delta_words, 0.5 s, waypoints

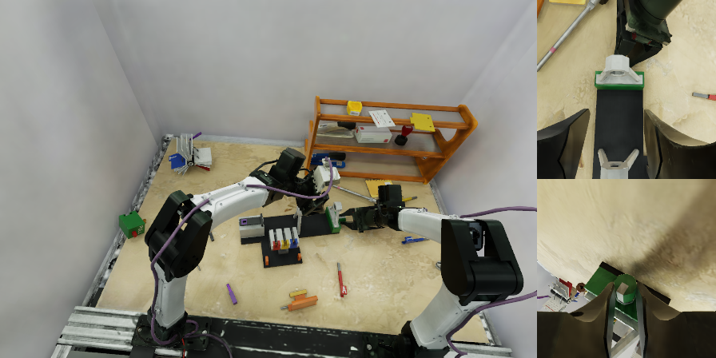R 278 793 449, -30 83 47, 10 52 -85, 21. L 170 669 436, 86 50 11, 13 1 -99, 55. Camera 819, 1 79 62, 100 -2 0

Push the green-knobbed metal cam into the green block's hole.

R down 3 near 11 tipnear 18 tipright 2 close 16 L left 16 up 33 near 42 tipnear 14 ccw 16 tipleft 4 open 13
